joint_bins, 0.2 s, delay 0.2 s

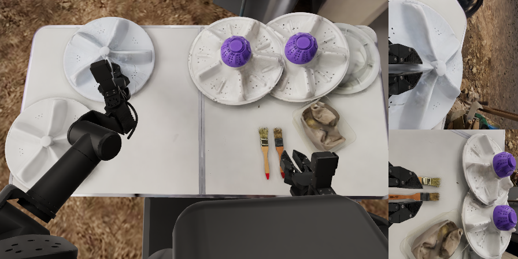R joints 53 -25 0 -151 -33 48 -25, 242 -215 111, 64 7 -77, 11 -99 0, 23. L joints -7 39 -37 -92 60 2 49, 509 342 50, 78 33 -53, 39 -92 0, 16. Camera 148 57 892, 20 1 -98, 4 -100 0

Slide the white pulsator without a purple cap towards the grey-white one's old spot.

144 115 140 133 154 98 133 57 131 132 125 122 126 128 125 0
